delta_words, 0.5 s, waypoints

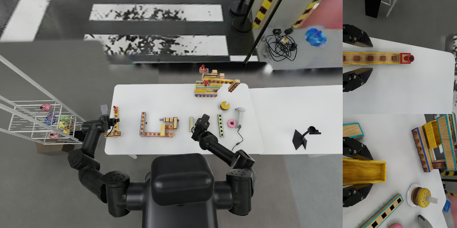R 252 1303 453, 34 71 62, 88 0 -48, 52. L -465 1294 463, -5 89 45, 100 0 10, 48. Camera 1337, -1 93 37, 100 1 0

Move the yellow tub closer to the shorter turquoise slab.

R down 4 tipaway 0 open 13 L right 2 down 22 away 14 tipaway 0 close 3
